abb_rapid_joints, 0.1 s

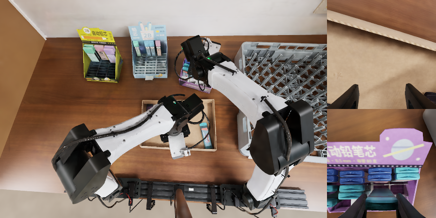R joints 28 113 91 -39 27 41, 459 -88 148, 60 -19 -78, -33 -94 -2, 30. L joints -49 99 67 -59 0 115, 202 26 76, 0 1 -100, -29 96 1, 44. Camera 40 10 750, 37 9 -93, 5 -100 -7
T_ROB_R: MoveAbsJ [28.5,113.2,90.8,-39.0,27.4,40.9], vmax, fine, tool0;
T_ROB_R: g_MoveTo 30.2;
T_ROB_L: MoveAbsJ [-49.1,99.2,67.4,-58.7,-0.2,115.2], vmax, fine, tool0;
T_ROB_L: g_MoveTo 43.9;

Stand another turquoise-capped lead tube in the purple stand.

T_ROB_R: MoveAbsJ [28.5,114.3,90.9,-39.1,27.4,41.0], vmax, fine, tool0;
T_ROB_R: g_MoveTo 19.8;
T_ROB_L: g_MoveTo 42.9;
